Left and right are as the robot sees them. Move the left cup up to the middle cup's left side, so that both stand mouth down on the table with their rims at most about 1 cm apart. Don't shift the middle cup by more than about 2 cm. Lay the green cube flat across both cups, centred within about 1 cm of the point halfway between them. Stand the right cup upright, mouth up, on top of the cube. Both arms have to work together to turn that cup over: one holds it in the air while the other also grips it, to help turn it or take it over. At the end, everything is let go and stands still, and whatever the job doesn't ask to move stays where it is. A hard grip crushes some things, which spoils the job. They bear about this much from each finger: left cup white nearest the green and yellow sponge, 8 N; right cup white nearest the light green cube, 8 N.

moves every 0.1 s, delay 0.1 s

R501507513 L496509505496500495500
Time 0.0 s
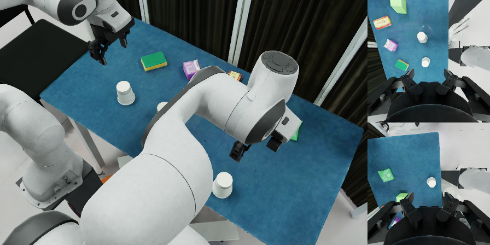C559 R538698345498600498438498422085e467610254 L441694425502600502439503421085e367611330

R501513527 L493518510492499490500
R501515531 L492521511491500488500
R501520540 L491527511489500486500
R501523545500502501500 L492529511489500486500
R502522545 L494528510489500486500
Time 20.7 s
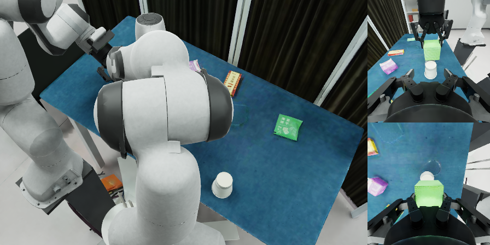C559 R471735416498600497446497416061e489611317 L447735436572551454445502416085e402609389

R497507513503502498490 L495492496
R497507512503502499490 L495492496
R497507512503502499490 L494493496
R497507512503502499490 L494493496
R497507512503502499490 L494493496
R497507512503502499490 L494493496
R497507510502502499490 L495493496
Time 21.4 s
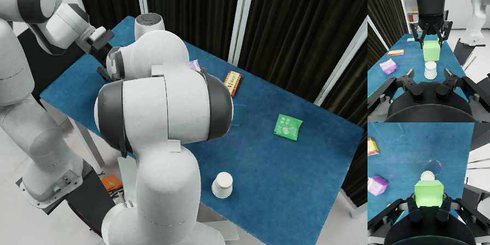C559 R471736417499600499446499416061e489611318 L447735436572551453445501416085e401609389

R497505506 L496493497
R498503504 L497495498
R499500502 L498496498
L499497498
L499498498
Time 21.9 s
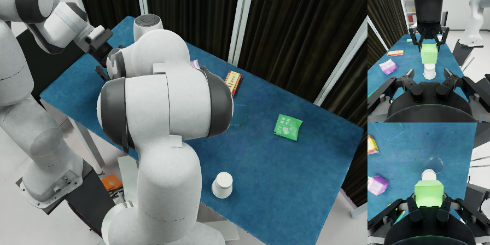C559 R470737419499600500445499417061e489612320 L446733435572551453445500417085e400609389

L499498498
L499498498
L499498498
L499498498
L499498498
L499499498
hold
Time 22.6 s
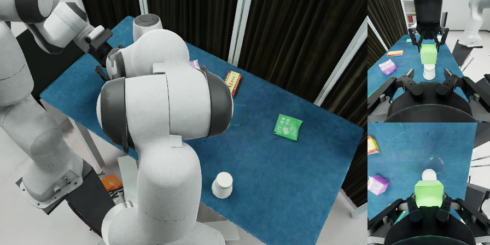C559 R470737419499600500445499417061e489612320 L446733435572550452445500417085e400609389

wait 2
R501503499
R501506498
R501507498
R501509498
R501508497500500500524
R501507497500500500524
R501505497500500500523
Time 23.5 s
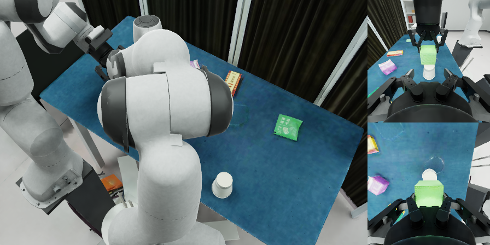C559 R470738419499600500445500417071e489613321 L446733435572550452445500417085e400609388

R501504497500500500514
R501504497
R501504497
R501503498
R501501499
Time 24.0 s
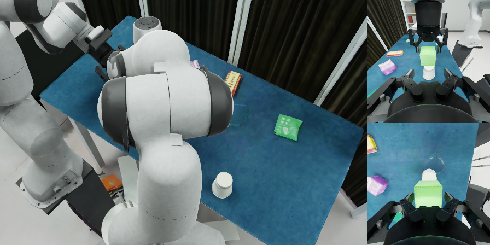C559 R470739419499600500445500417085e489613321 L446733435572550452445500417085e400609388

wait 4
R501485500
R501470500
R510456488502501502500
R518445475503501505500
R527455461504501508500
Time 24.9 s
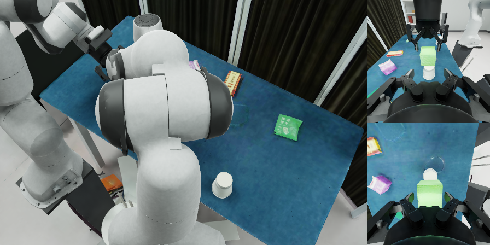C559 R471734419499600503444502417085e489611317 L446733435572550452445500417085e400609388

R533469450505500510500
R534483445507500510500
R533492446509500511500
R531495448510499511500
R530495450510499510500
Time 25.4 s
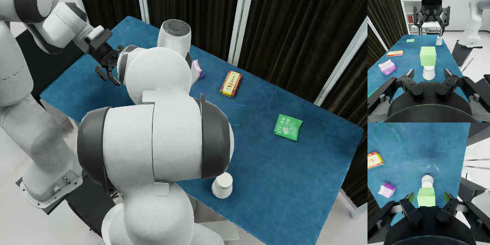C559 R482726406486598510440500420085e486605299 L446733435572550452445500417085e400609388

R520494464508499507500
R519494465508499507500
R519495465509499508500
R523496461511499510500
R526497458512499511500
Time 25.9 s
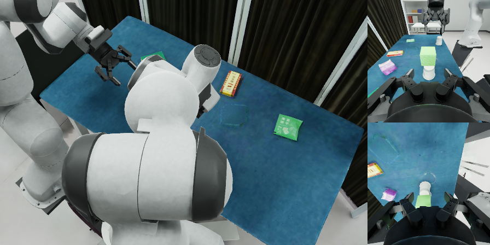C559 R492726393476595519438500421085e485603286 L446733435572550452445500417085e400609388

R526497457512499511500
R523497458512499511500
R520497459512499512500
R518497460513499513500
R518496461513498514500
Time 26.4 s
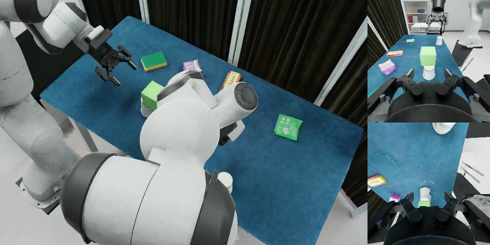C559 R507729377465588531435501424085e486603274 L446733435572550452445500417085e400609388

R510494473511498511500
R510493474511498511500
R511493474512498511500
R516494469513498512500
R512493478512499510500
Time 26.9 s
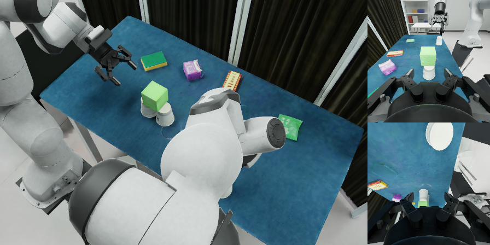C559 R514730366456582538434500425085e488604269 L446733435572550452445500417085e400609388

R514493477512499510500
R515493476513499510500
R519495471514499511500
R515496478511498509500
R518498476511498509500
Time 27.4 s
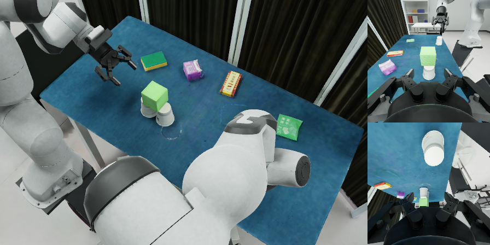C559 R522731355449571548431500427085e490604267 L446733435572550452445500417085e400609388

R520498475511497509500
R527498470512498510500
R530503469512498511500
R530506471512498510500e540501549
R526509475511498509500
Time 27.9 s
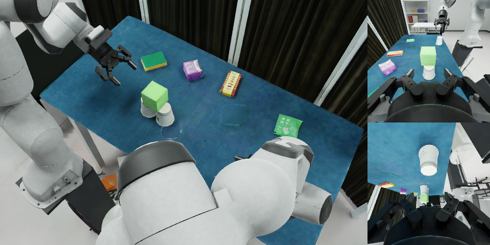C559 R529732344442560556429499429085e496604272 L446733435572550452445500417085e400609388

R521509481509497507500
R513510493508497505500
R508510503507498503500
R504508509507498501500
R502505512507498500500
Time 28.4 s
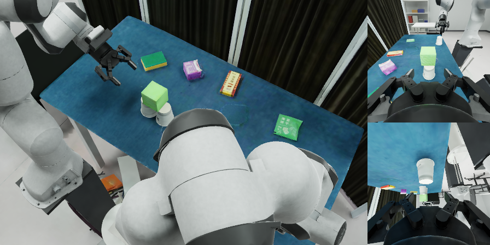C559 R534739336438554557430495429085e507605285 L446733435572550452445500417085e400609388

R501503513507498500500
R501502515507499500500
R501502515507499500500
R501502515507499500500
R502500514507499500500
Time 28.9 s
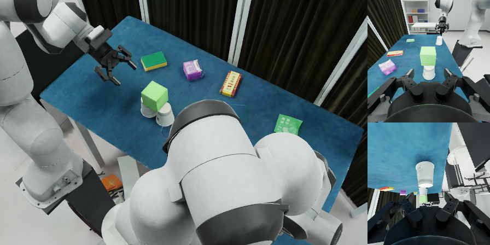C559 R533742336438553557430495429085e510606289 L446733435572550452445500417085e400609388

R503498513507498499500
R503496513507498499500
R504494513507499499500
R503493513507499500500
R503493513507499500500
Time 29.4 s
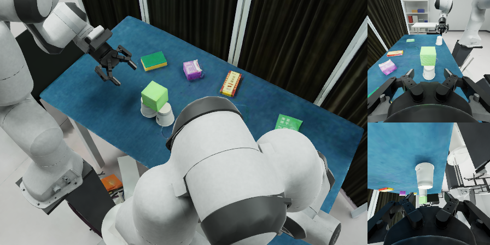C559 R533743336437553557431495428085e511606291 L446733435572550452445500417085e400609388

R503493513507499500500
R503493513507499500500
R503493513507499500500
R503495511506499499500
R502498506504499499500
R501499503
hold
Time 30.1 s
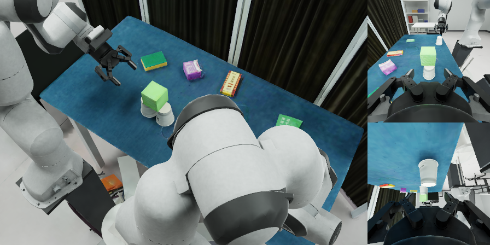C559 R533742339437551559431499427085e511607292 L446733435572550452445500417085e400609388

hold
hold
hold
hold
hold
hold
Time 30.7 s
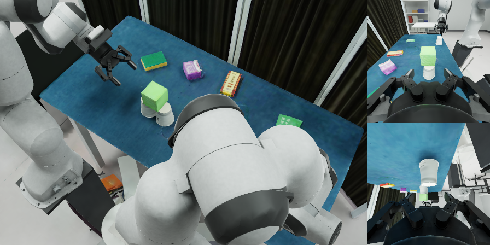C559 R533741340437550559431500427085e512607293 L446733435572550452445500417085e400609388

hold
R495511505
R489521510
R488522509
R485527508
R486527507
R487526507
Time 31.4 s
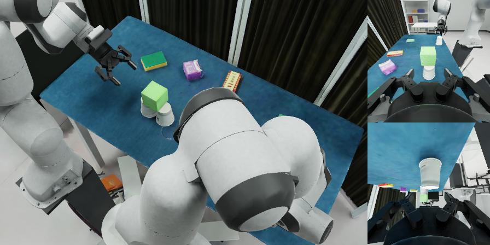C559 R530746344437548561431501428085e514609298 L446733435572550452445500417085e400609388

R490522505
R492519504497500499500
R494517503497500498500
R495515503497500498500
R496514503497499497500
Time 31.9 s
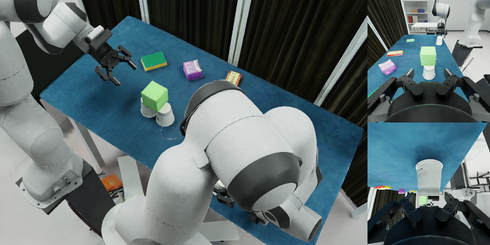C559 R526752347436547561431500428085e518612305 L446733435572550452445500417085e400609388

R496513502497499497500
R496513502497499497500
R496513503497499497500
R497512502497500498500
R498510500497499498500
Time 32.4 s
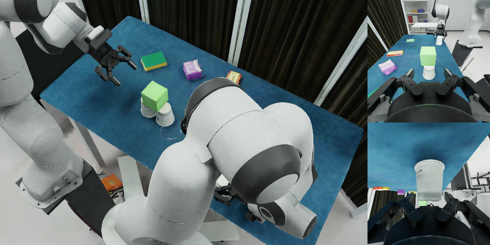C559 R524754349436547561431500428085e518613308 L446733435572550452445500417085e400609388

R500509498497499497500
R501507497497499497500
R502506498497500497500
R501506498497500497500
R501506498497500497500
R501506497497500498500
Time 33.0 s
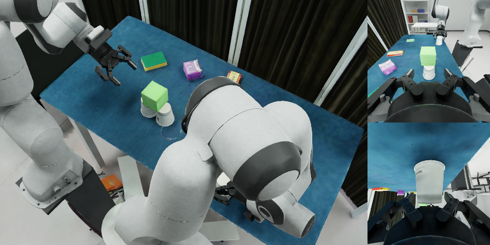C559 R524755349436547561431500428085e519614309 L446733435572550452445500417085e400609388

R500506497498499498500
R500506497498499498500
R501505497498499498500
R501505498497500498500
R501505498497500498500
R501505498497500498500
R501505498497500498500
R501505498497500498500
R501505498497500498500
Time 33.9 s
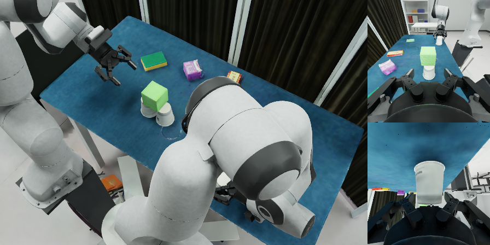C559 R524755349437547561431500428085e519614309 L446733435572550452445500417085e400609388

R500504498
R499502499
R499501499
hold
hold
